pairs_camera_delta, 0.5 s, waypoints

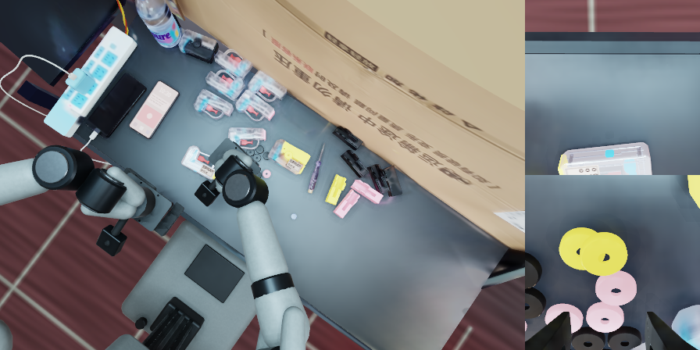R -50 -26 807, 12 -2 99, -73 -68 7, 34. L -224 56 706, 1 8 100, -81 -58 6, 89. Camera 834, -1 -8 -100

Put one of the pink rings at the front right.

R: position x=-5 y=+3 z=+20 rotation rx=-0.7 ry=-0.6 rz=-0.4 grip=+1 | L: grip=-1
